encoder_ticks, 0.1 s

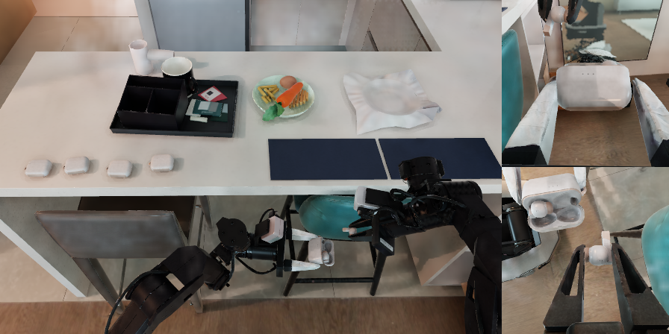R joints 3 118 -100 61 38 -70, 364 -213 77, 15 62 -77, 98 -22 1, 23. L joints -40 152 -77 -83 -53 -11, 338 -132 34, -7 -100 7, -100 7 1, 60. Camera 1 2 749, 62 1 -79, 4 -100 1
2080,3396,906,2740,2482,1248,23,1597,3774,1171,1108,1447,1920,60

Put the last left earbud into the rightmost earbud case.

2108,3394,909,2750,2475,1238,0,1597,3772,1172,1107,1450,1920,19
